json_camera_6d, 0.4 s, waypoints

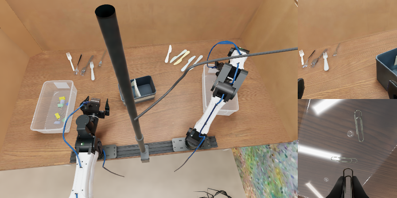R 436 -96 1034, 0 51 86, 94 -30 18, 9. L -265 3 887, 5 -83 56, 98 14 12, 93. Camera 965, -2 -46 -89
{"right": {"position": [0.436, -0.096, 1.034], "rotation": [-0.344, -0.805, 0.483, 0.939, -0.296, 0.175], "gripper": 0.009}, "left": {"position": [-0.265, 0.003, 0.887], "rotation": [0.181, -0.544, -0.819, 0.982, 0.144, 0.121], "gripper": 0.093}}

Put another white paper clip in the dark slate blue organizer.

{"right": {"position": [0.439, -0.124, 0.997], "rotation": [-0.334, -0.851, 0.405, 0.943, -0.304, 0.138], "gripper": 0.005}, "left": {"position": [-0.265, 0.003, 0.887], "rotation": [0.181, -0.543, -0.820, 0.982, 0.145, 0.122], "gripper": 0.093}}
